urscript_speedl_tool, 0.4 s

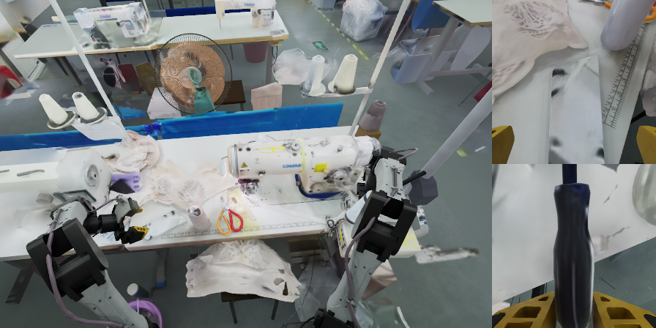R 431 788 452, 16 99 -6, 95 -17 -26, 22. L -379 779 399, 70 60 40, 51 -2 -86, 84. Camera 871, -1 77 64, 100 2 0

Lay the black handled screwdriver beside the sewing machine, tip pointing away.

speedl(in_tool([0.005, -0.018, 0.067, -0.01, -0.05, -0.23]), a=5) # right
rq_move(245) # right
speedl(in_tool([0.000, 0.000, 0.000, 0.00, 0.00, 0.00]), a=5) # left
rq_move(27) # left
